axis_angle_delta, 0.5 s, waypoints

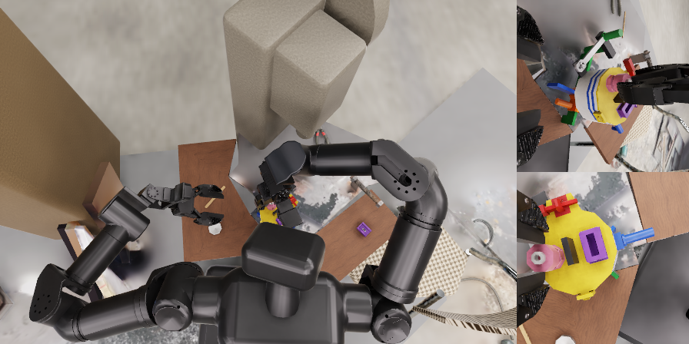R 297 22 204, -1 -1 -100, -45 89 0, 31. L 278 182 182, 7 -82 -57, -100 -9 0, 54. Camera 20 58 1302, 32 1 -95, 6 -100 1

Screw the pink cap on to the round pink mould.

right position: -0.2 -0.1 -0.2; rotation: -0.03 0.00 -1.00 26.2; gripper: 0.0
left position: 0.0 0.0 0.0; rotation: -0.11 0.90 0.41 0.2; gripper: 5.4
